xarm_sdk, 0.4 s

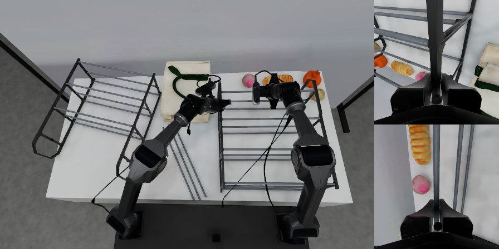R 544 -266 185, 50 3 -87, -87 0 -50, 7. L 474 -59 178, 35 -45 -82, 1 88 -48, 13. Camera 18 7 1084, 38 8 -92, 2 -100 -8
right.set_servo_cartesian([543.5, -266.4, 184.7, -149.9, 1.2, -89.2])
right.set_gripper_position(64)
left.set_servo_cartesian([474.2, -58.9, 178.5, -149.6, 18.1, -170.3])
left.set_gripper_position(113)

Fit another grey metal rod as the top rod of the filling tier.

right.set_servo_cartesian([543.4, -266.1, 186.8, -149.6, 1.4, -89.0])
right.set_gripper_position(0)
left.set_servo_cartesian([475.5, -54.7, 177.5, -150.3, 18.3, -170.4])
left.set_gripper_position(0)
